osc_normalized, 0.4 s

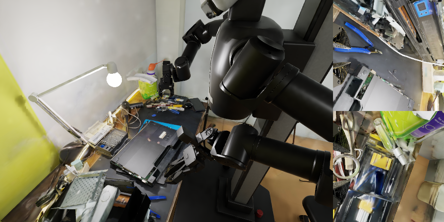R 379 -309 71, 12 -35 -93, -95 -30 -1, 47. L 190 303 100, 63 35 -69, 36 -92 -14, 22. Camera 85 662 717, 23 -76 -61, -96 -29 0

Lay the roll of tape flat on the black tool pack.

[-0.279, -0.216, -0.043, -0.070, -0.025, 0.227, 0.95, 0.000, 0.000, 0.000, 0.000, 0.000, 0.000, 0.51]
